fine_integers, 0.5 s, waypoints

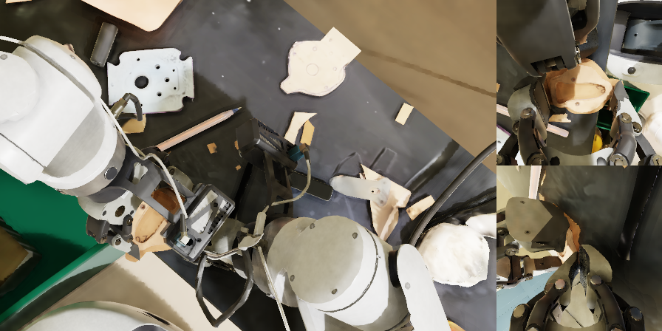R 274 114 10, -25 65 -71, 25 -67 -70, 0. L 259 147 13, 2 -39 -92, -99 -12 3, 72. Camera 255 6 774, 15 14 -98, 67 -75 0
27366,11384,1019,-23366,-4176,1773,0,25908,14660,1312,21184,-18721,3985,7178

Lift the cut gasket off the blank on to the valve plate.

27463,11313,725,-23431,-4141,1750,0,27113,17297,5157,19146,-20500,3490,5903
